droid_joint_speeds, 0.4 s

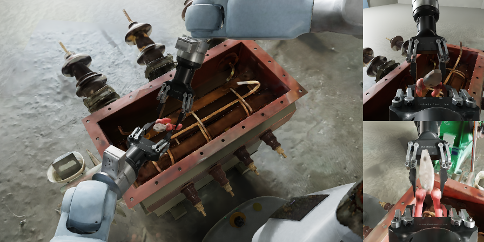R joints -123 -70 83 71 83 7 -70, 465 85 772, -36 68 -64, 89 47 -1, 55. L joints 86 20 -53 -119 -89 10 26, 455 104 790, 40 -78 -48, -89 -45 0, 52. Camera 170 220 1461, 36 -23 -90, -58 -82 -3

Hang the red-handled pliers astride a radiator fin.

[0.01, 0.00, 0.00, 0.02, -0.01, 0.01, 0.02, 0.36, -0.01, -0.01, 0.01, 0.00, 0.01, 0.00, 0.00, 0.89]
